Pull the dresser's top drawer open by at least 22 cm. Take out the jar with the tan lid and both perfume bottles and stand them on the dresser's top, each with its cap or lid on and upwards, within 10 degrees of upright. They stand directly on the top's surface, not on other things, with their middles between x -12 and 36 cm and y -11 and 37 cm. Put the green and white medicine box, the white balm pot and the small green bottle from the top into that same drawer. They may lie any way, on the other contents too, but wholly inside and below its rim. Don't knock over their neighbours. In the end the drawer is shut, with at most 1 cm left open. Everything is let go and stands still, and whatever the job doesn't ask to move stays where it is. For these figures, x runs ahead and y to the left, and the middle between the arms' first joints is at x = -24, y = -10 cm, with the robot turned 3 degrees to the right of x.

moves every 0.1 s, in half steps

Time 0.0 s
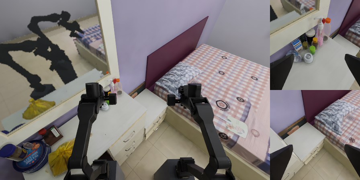C550 R563651365497564577600502502087 L448650365495563577600501505086

R494508504499496497500
R473530514497486492500
R447562528494472486500
R420596533493458479500
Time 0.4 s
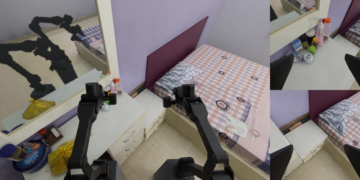C550 R556660369491566574599496516086 L448650365495563577600501505086

R397624526491446472500
R378648510491436467500
R367664485493430463500
R369674455496426462500
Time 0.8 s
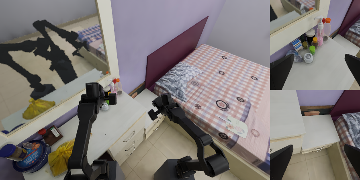C550 R532691367475575562578477558086 L448650365495563577600501505086

R378672426498422463500
R396664401499420464500
R419650386501422465500
R443630379502428468500
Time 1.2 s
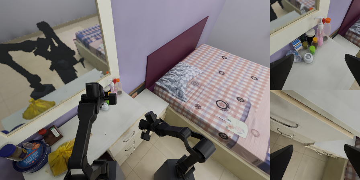C550 R513723346465583544528465589086 L448650365495563577600501505086

R466606386504436473500
R481582400505446480500
R494556424502460486500
R499530455502476492500
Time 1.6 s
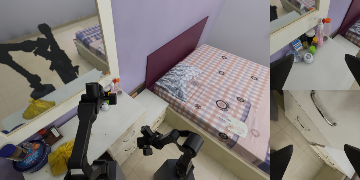C550 R511738328463587533492462592086 L448650365495563577600501505086

R502512483502490496500
hold
hold
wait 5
R497502501500498500500
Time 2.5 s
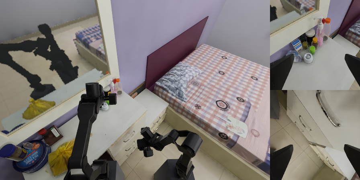C550 R511739327462587532489461592086 L448650365495563577600501505086

R491504505504494502500
R485510508511488501500
R477512511517480502500
R474516512519476502500
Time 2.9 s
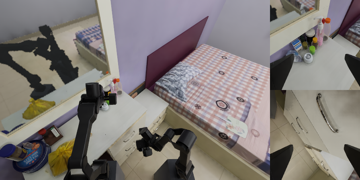C550 R508741329458584535481454587086 L448650365495563577600501505086

R472518511523474502500
R471520510526472501500
R472518509529470500500
R474516508529472500500
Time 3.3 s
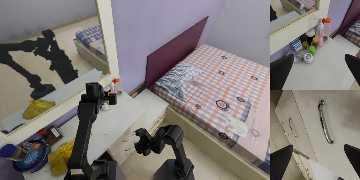C550 R502745331450576540465439572086 L448650365495563577600501505086

R476514504529472500500
R480512504526476501500
R484510501524478501500
R490508497522482500500
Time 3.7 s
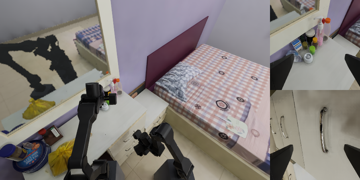C550 R499748332442569544455428553086 L448650365495563577600501505086

R491504496516486499500
R496502498509492500500
hold
hold
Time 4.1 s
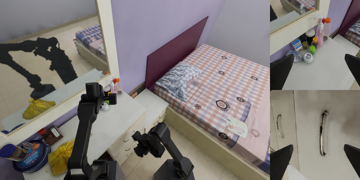C550 R498748332440566545452425546086 L448650365495563577600501505086

hold
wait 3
R492504507500500500482
R485508513500500500482
R487506509500500500493
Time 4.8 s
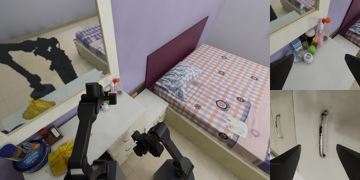C550 R496749333440566545452425546066 L448650365495563577600501505086

R490506511500500500475
R488508512500500500464
R485508513502500501481
R487508509
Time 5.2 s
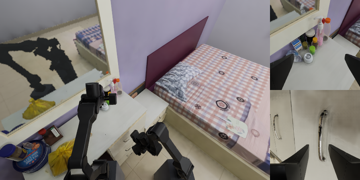C550 R494751335440566545452425546034 L448650365495563577600501505086

R489508510
R490506511
R493504505
R496504505500500500494
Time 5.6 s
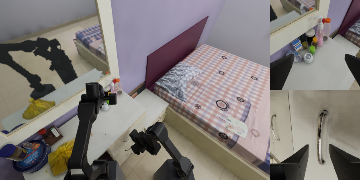C550 R492752337440566545452425546032 L448650365495563577600501505086

R495506506500500500494
R493506505
R494504508
R493504505
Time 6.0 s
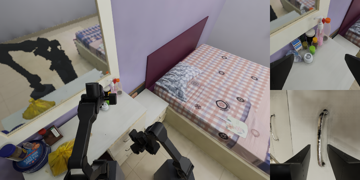C550 R491753338440566545452425546028 L448650365495563577600501505086

R496504505
R495504506
R494506504
R493504505
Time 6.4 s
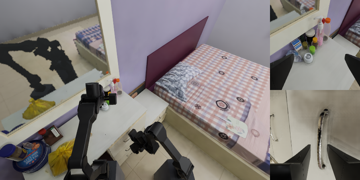C550 R490754338440566545452425546028 L448650365495563577600501505086

R495506506
R495504506
R493504505
R496506505
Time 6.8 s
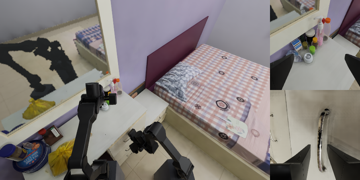C550 R489755339440566545452425546028 L448650365495563577600501505086

R496504503
hold
hold
R499498502500502500472
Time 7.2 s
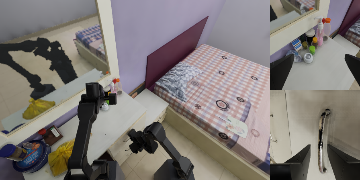C550 R489756339440566545452425546020 L448650365495563577600501505086

R499500502500500500472
R497500501500500500487
R500500500500500500494
R500500500500500500494
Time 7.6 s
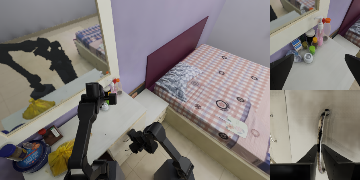C550 R489755339440566545452425546007 L448650365495563577600501505086

R501500503500502500494
hold
hold
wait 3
R504500495
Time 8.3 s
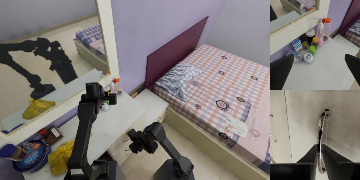C550 R489755339440566545452425546007 L448650365495563577600501505086

R512500488
R520500481
R524502478
R521500479
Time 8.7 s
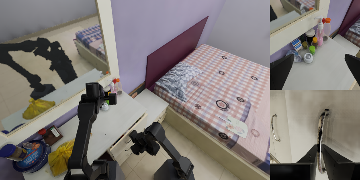C550 R492755336440566545452425546007 L448650365495563577600501505086

R519500478
R522500477
R523500480
R521500479
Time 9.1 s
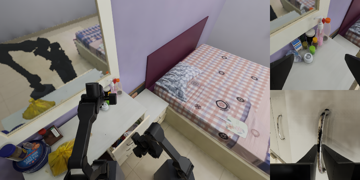C550 R496755332440566545452425546007 L448650365495563577600501505086

R520500481
R518500482
R514500485
R513500486
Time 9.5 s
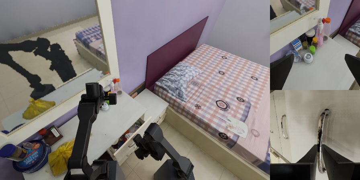C550 R499755329440566546453425546007 L448650365495563577600501505086

R514500489
R512500488
R505500494
R502498496
